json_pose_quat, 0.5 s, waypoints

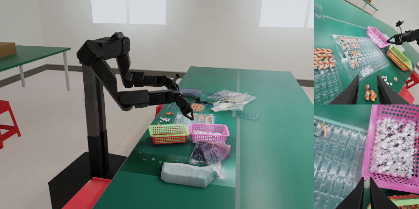R 606 -51 100, 48 19 -86, 40 -92 2, 9. L 404 313 150, 74 -62 -25, -42 -72 55, 29. Camera 989 -1731 815, -32 88 -34, 94 34 0
{"right": {"position": [0.606, -0.051, 0.100], "rotation": [0.043, -0.943, -0.198, -0.263], "gripper": 0.009}, "left": {"position": [0.404, 0.313, 0.150], "rotation": [0.371, 0.791, -0.037, 0.485], "gripper": 0.029}}

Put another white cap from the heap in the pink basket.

{"right": {"position": [0.669, -0.078, 0.097], "rotation": [0.032, -0.953, -0.144, -0.265], "gripper": 0.006}, "left": {"rotation": [0.371, 0.791, -0.036, 0.485], "gripper": 0.030}}
